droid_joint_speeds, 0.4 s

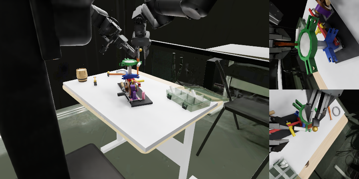R joints 131 -131 -107 -131 -105 50 -58, 302 -50 220, 34 31 -89, 68 -73 0, 26. L joints 114 120 77 -131 -109 -21 -27, 332 51 206, 46 -59 -66, 78 62 -1, 19. Camera -279 -695 402, 59 71 -40, 77 -64 0

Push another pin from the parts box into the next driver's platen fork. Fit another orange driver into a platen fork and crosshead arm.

[-0.18, 0.29, -0.06, 0.08, 0.35, 0.37, 0.78, 0.70, -0.16, -0.23, -0.01, -0.29, 0.02, -0.33, -0.03, 0.82]
